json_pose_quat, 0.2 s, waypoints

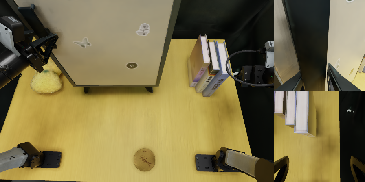R 274 -440 313, 47 2 -88, 1 -100 -2, 98. L 290 201 490, 82 -56 -8, -56 -83 0, 30. Camera -29 -41 855, 41 1 -91, 2 -100 0
{"right": {"position": [0.274, -0.440, 0.313], "rotation": [0.009, -0.971, -0.003, -0.240], "gripper": 0.098}, "left": {"position": [0.290, 0.201, 0.490], "rotation": [0.200, 0.701, -0.216, 0.650], "gripper": 0.030}}

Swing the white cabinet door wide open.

{"left": {"position": [0.288, 0.203, 0.508], "rotation": [0.201, 0.686, -0.211, 0.667]}}
